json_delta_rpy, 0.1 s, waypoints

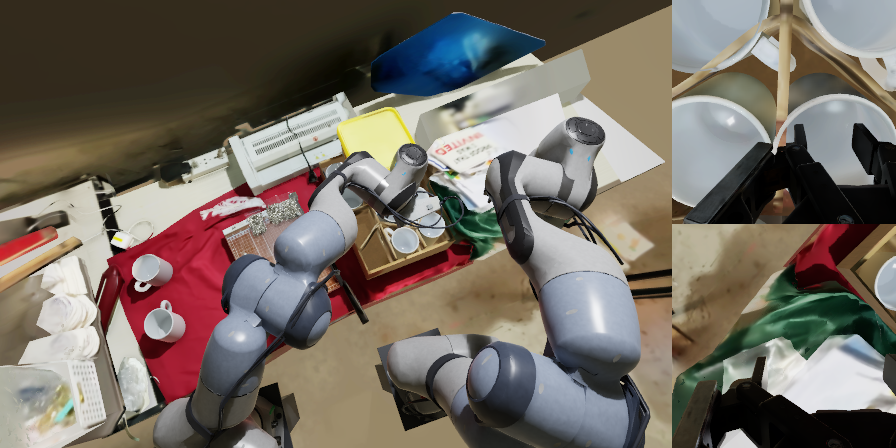R 300 -561 280, 0 -1 -100, 64 77 -1, 88. L 446 -329 73, -2 1 -100, -16 99 2, 41. Camera 61 -20 1200, 33 -11 -94, -31 -95 0

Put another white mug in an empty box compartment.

{"right": {"position": {"x": 0.8, "y": 0.2, "z": 0.9}, "rotation": {"roll": 0.4, "pitch": -0.4, "yaw": -0.1}}, "left": {"position": {"x": 1.9, "y": 1.8, "z": -5.7}, "rotation": {"roll": -0.6, "pitch": -1.0, "yaw": 0.2}, "grip": 0.23}}
